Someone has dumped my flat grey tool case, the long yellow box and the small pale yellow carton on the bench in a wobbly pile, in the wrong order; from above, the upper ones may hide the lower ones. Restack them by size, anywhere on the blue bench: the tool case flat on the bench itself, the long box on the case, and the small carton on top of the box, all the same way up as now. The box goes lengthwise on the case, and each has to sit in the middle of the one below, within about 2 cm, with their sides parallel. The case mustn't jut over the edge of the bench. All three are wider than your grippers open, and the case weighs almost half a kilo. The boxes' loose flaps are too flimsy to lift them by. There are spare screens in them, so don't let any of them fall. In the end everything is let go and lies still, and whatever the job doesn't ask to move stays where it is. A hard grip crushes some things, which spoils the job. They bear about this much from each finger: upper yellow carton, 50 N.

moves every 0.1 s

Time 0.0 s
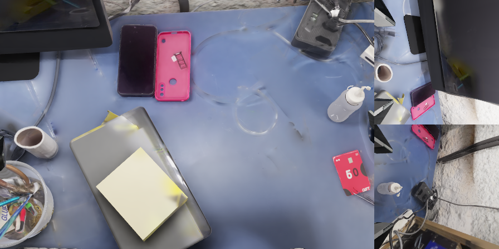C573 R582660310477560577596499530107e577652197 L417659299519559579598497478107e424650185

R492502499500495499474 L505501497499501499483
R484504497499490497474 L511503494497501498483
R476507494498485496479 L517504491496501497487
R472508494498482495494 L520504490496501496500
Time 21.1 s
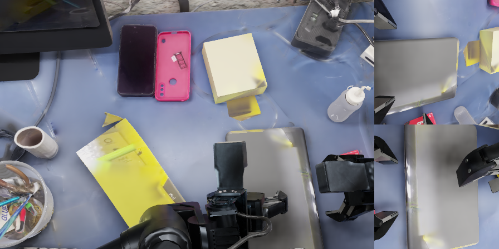C573 R567709279465594498494500600081e628614221 L531705278533587537594467493101e435656224

R502495500 L500495501500501499489e496498506
L499500501501500500489
hold
L501500498
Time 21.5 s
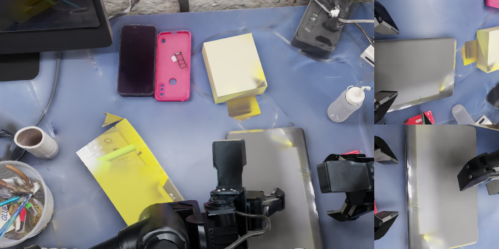C573 R568709279466594498494500600081e628613221 L531704279534586538594466493090e434655225

L501501498
hold
hold
hold
R495485501500498500500 L495486499
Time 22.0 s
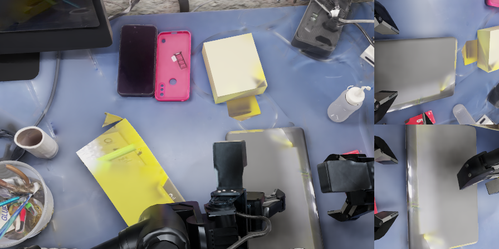C573 R567708279465594497494501600081e628613221 L530704278534586538594467493090e433655225

R490470502500497500500 L490472499
R472469508500492501500 L477469499500497499500
R456476511500488502500 L465475499501494498500
R442485516500487504500 L458487496501493498500
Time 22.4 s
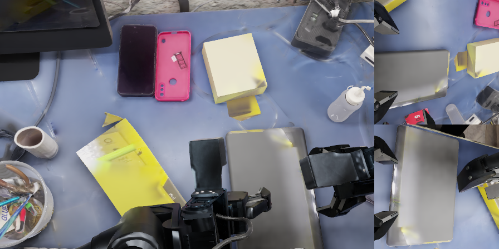C573 R558699280466594492484502599081e627615224 L522694277533586539594465496090e426654223

R439492518501487504500 L458495494500494498500
R438497518501487504500 L458499494500494498500
R439498517500487504500 L458499494500494498500e467487472
R439498517500487504500 L458500494500494499500e468485471
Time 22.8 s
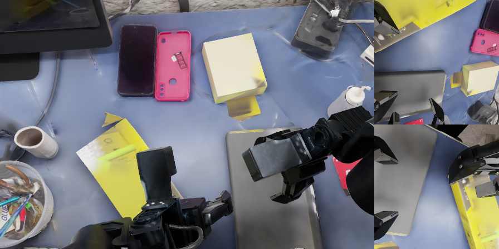C573 R533698285464592484463502593081e612632236 L504693274532584543592462505090e410649212

R439498517500486503500 L457500494500493499500
R440498516500486503500 L457500494501493498500
R440498517500486503500 L458500493501494498500
R442499516500487503500e451514532 L458501493500494499500
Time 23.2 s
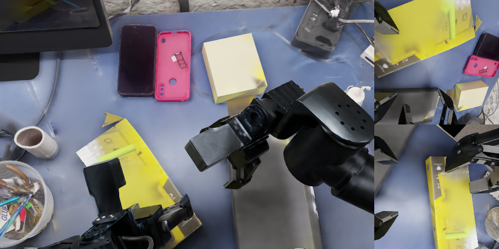C573 R509698290464590475446501584081e595640249 L488693272531583547590459513090e397639204

R444499515500487503500e451509531 L460501494500494499500
R456499511500490502500 L469501495500496499500
R468498509500493501500 L476500495499497500500
R484499505500496500500 L488499498e494492492
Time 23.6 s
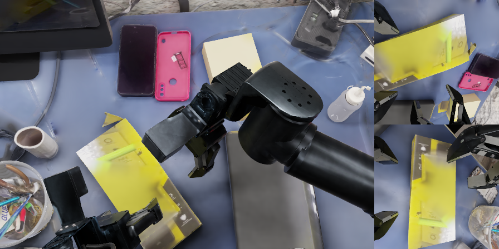C573 R494698294465589471436500577081e581643257 L476693270529583548589458518090e389630200

R494499502 L496499499e500499493
hold
hold
hold
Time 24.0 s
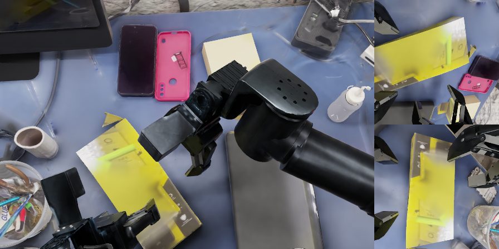C573 R493698294465589471435500576081e580643257 L476693270529583548589458519090e389630198

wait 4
R498515497501503499500 L498515500501502500500
R496529494502505497500 L496530500501505500500
R496530490501504497500 L494533498498504501500
R497528493 L496530500
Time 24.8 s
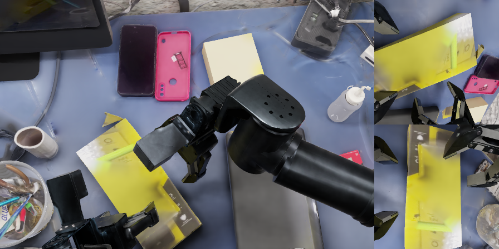C573 R492707292467591474439500579081e578644255 L475702270532582547589457514090e390631198

R499530498 L498530501
R497520494 L505520502
R493506490 L511505505
R489499489 L515497509
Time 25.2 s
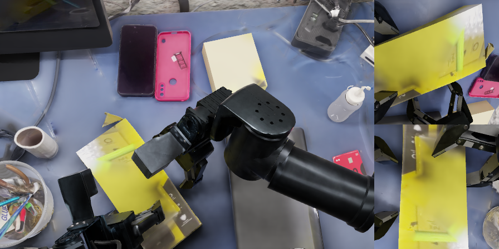C573 R491713291467591475439500580081e576646254 L478707271531583546590458514090e394635199

R488498489 L514497509
R491490490 L510488507e508507499
R492480491 L507479504e502501498
R491469492499498503500 L505468504502500498500
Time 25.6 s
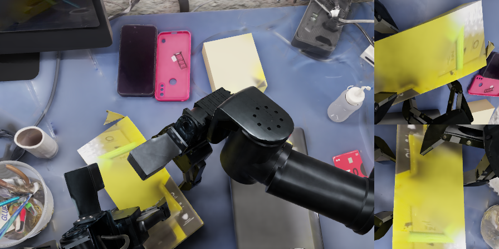C573 R490709290468592475441501581081e576646254 L479704272530584545590460515093e396637199

R491464493499498503500 L505463504502500498500
R491475494500498503500 L505474505502500498500
R491489494500497503500 L505487504502500497507
R492496492499498502500 L505494503
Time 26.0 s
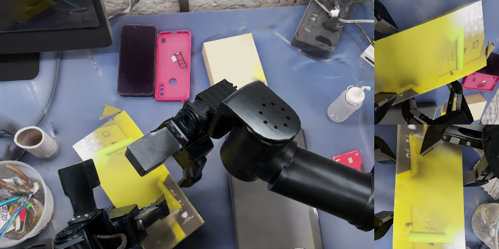C573 R490702290468591476440500580081e577645255 L479697273529584546590460515093e394636200

R492496492499498502500 L506494503
R492496492499498502500 L506494503
R491497492499498502500 L505495503
R491497492499498502500 L505495503
R491497492499498502500 L505495503
R503497490499501502500 L515495502501503498500
R514497488499503502500 L525495501501506498500
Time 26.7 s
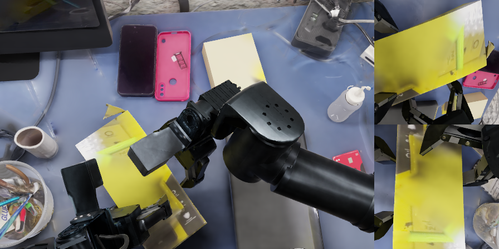C573 R493702290467592476442501582081e580645253 L482697272531584545591460513093e395637200

R524497486499506502500 L534495500501508498500
R527497485499507502500 L538495500501509498500
R522498485499506503500 L534495500501508497500
R522498485499506503500 L535495500501508497500
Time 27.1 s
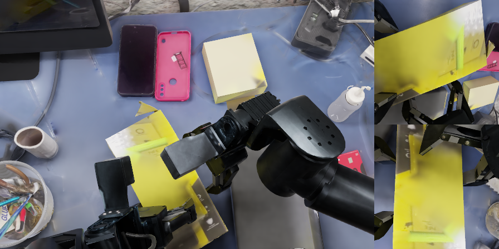C573 R504702288465592480451500587081e590644247 L491697272534584542592460504094e401642204

R525497484499506502500 L538495499501509497500
R527497484499506502500 L540495498500509497500
R526497484499507503500 L539495498500510497500
R527497484499507503500 L541495497500510497500e528515512
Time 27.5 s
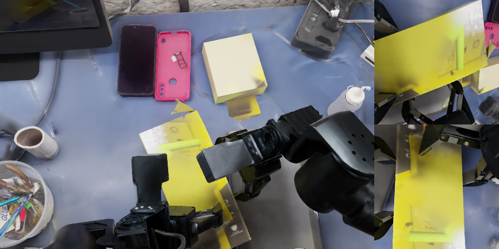C573 R520701285463592485463500593081e602640238 L505697271540584537592461491094e410648211

R526497484499507503500 L540495497500509497500e529514511
R527497484499507502500 L541495497500509496500
R527497484499507502500 L541495496500510497500
R526497484499507503500 L541494495500510497500
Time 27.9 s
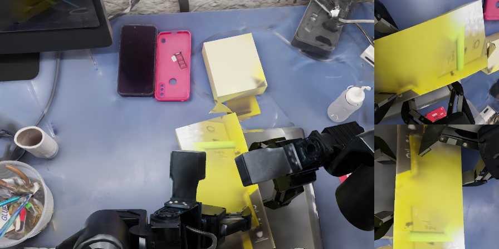C573 R534701283461592490475500597081e613634229 L517698271544584532590461480094e419653216

R526497485499507503500 L541494495500510497500
R527497485499507502500 L542494494499510497500
R526497485499506502500 L541494494499510497500
R526499486499506502500 L541497493499510497500
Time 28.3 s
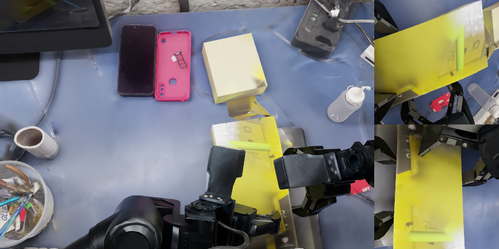C573 R548702280460592495487500599081e621625221 L530698270547584527587461470094e429655223

R527501486499507502500e515478476 L541499493499511497500
R515500488500504502500e508487482 L531498493500508497500
R505505490500502503500 L521501494500505497500
R500510491499501503500 L517507494499504497500
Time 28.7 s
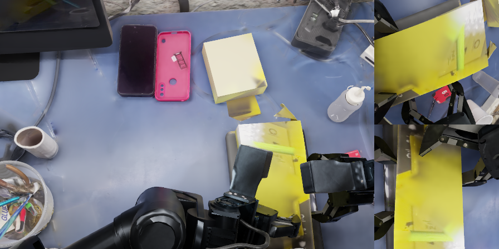C573 R557704278460592498495500600081e624620216 L538700269550584523584460462094e435655228

R497509493499500503500 L514506495499503497500
R492506495499499503500 L510503496
R493502496500499503500 L505499497
R495499497500498503500 L501498497e493497507
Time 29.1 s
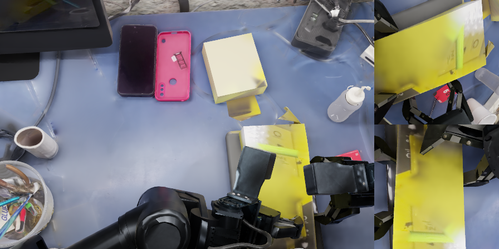C573 R559707278460592498495500600081e624620215 L540702269551583522583459462094e435655228

R502497498500498503500 L493498498e486496507
R508497499 L487498499
R513499501 L486499501
R510500502 L491500502
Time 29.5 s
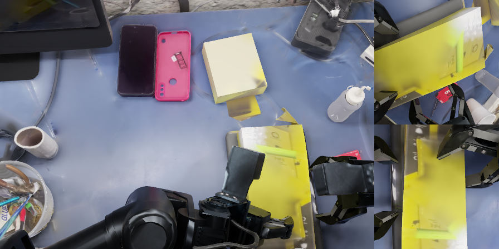C573 R561706277457590497494500600081e626617215 L536701269553582521582458461090e430654230

R504491501 L496490501500500500514
R501480500 L499480500
R500484500 L499485502500499500496
R501495500 L500495502500499500489
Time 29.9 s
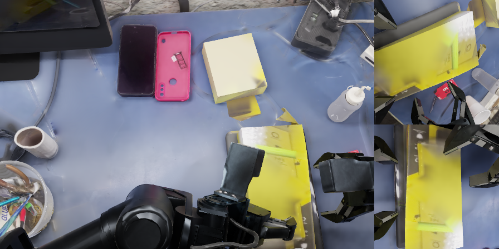C573 R562701278458591498494500600081e627614215 L535696269553582521582458461097e430653230

L500500501500500500489
hold
hold
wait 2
R499485506 L497487506
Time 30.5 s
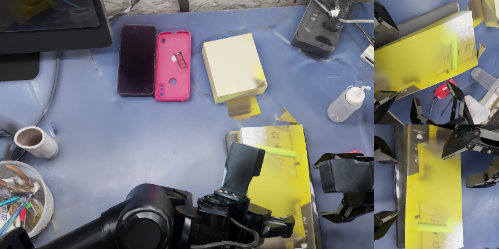C573 R562700278458591497494501600081e627615216 L535696269553583521582458461090e430653231

R499471513 L494472512
R494469536501498500500 L492470534501498500500
R490477551501497500500 L490477549501496499500
R485485565503497500500 L487487558501495500500
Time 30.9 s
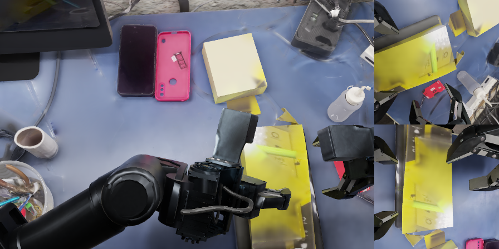C573 R560692290459591493490503599081e625618224 L531686282552583521583457464090e430650238

R483490568504497501500 L487494558501496500500
R481493567503497501500 L488497558501496500500
R483494566502497501500 L488498558501496500500
R482494565502497501500 L488497557501496500500
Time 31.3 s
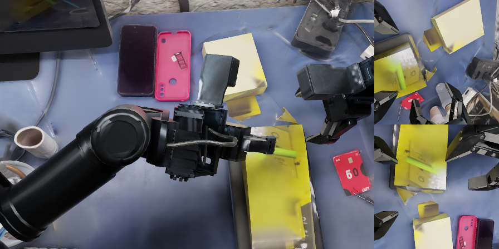C573 R553691313459591492486502599081e613629242 L527686304552582524584457468090e430645250

R483494565502497501500 L487497557501496500500
R482495564502497501500 L487498557500496500500
R483496564502497500500 L487499558500496500500
R484502560501497501500 L488505555501496500500
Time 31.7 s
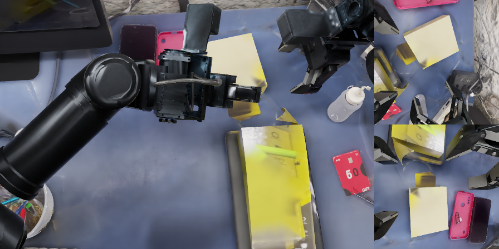C573 R548691334459591491481501598081e600631259 L522686323551582526585456471090e433638259

R485508557501497502500 L489512551501497500500
R491515538500499502500 L493519531
R494518520500500503500 L496522515
R498512507 L500515504
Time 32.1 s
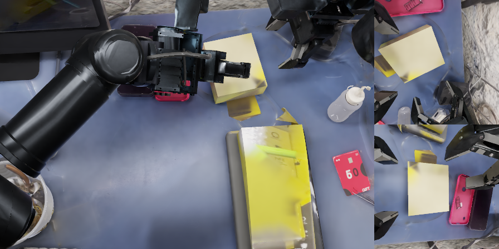C573 R544697349456589490478500598081e584627273 L519692337551581529586456473090e437633266

R499504502 L500506501e499496503
R498498503 Le498496503
R498499502 L498501500
R498499501
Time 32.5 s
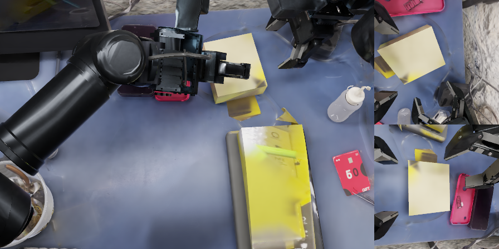C573 R544698350456589490478500598081e583626274 L519693337550582528586456473090e436632267

hold
hold
hold
hold
R498515499500499498500 L501515499500498500500
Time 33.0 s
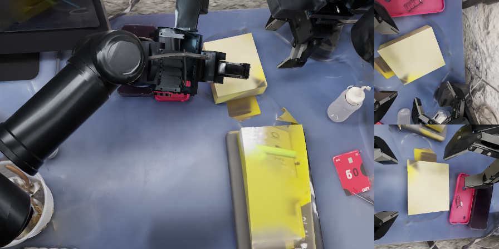C573 R544699350456589490478500598081e582626274 L519694337550581529586456473090e437632266

R496530499501498496500 L502530498
R495528498500498497500 L502531495498498501500
R497524499 L501528497
R500526502 L501528500
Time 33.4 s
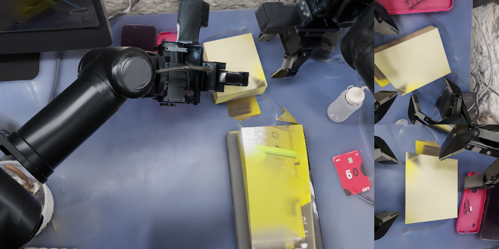C573 R543709349458590490476499597081e574625277 L520703337550582530587456476090e439634265

R496516499 L505519499
R490501498 L510506499
R487495498 L515498501
R487497496e526520481 L513498502
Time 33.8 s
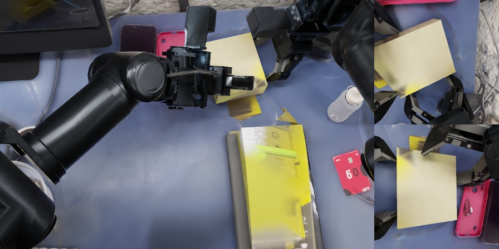C573 R539712349459591490477501597081e568624280 L523708337549582529587457476091e444633266

R493493495e530519480 L508492501e500494506
R494487494 L507484499e493494505
R493477497 L506472501
R494471498 L507465502
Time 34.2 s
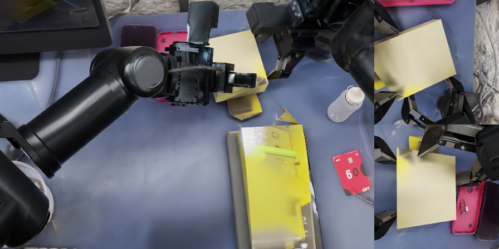C573 R539706348460591490478501597081e578628274 L523703337547583529588458477091e442632267

R494465499 L507458502501501497500
R494461499 L507454502502501497500
R494463499 L507457502502501497500
R495468498 L507462501
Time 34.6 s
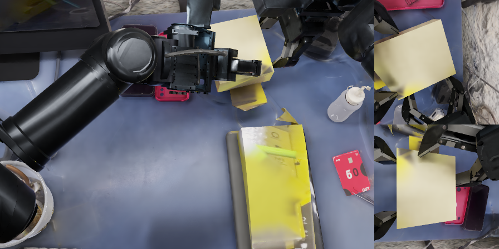C573 R539692348460591490478500598081e585627272 L523689337548583529588458476091e438630268

R494482498 L507476501
R494493498 L507487501e498494505
R494498497 L506493500e499495504
R494499497 L506494500
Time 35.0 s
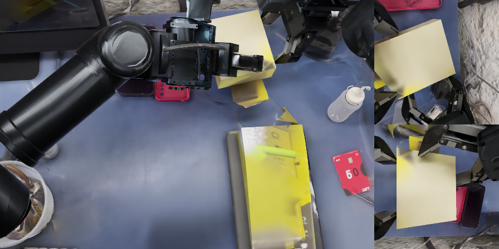C573 R539689348460591491478500597081e587627271 L523686337548583530587458476091e437629269

R494499497 L506494500
R494499497 L506494500
R494499497 L506494500
R494499497 L506494500
R497499486499500501500 L509494489
R499499474 L512494478500502499500
R502501464500500501500 L515496468500504498500
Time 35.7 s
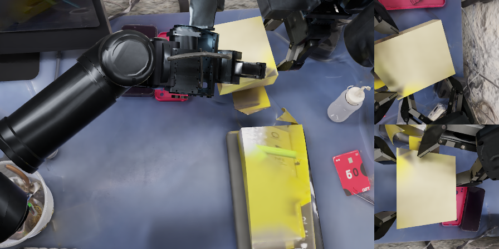C573 R541689343460591492480500598081e592629267 L524685332548583529588459475092e435631267

R503501461500500501500 L515496464500504497500
R502502463499500501500 L514496467500503497500
R502502463499500501500 L514496466499503498500
R502501461499501501500 L515495464499503498500
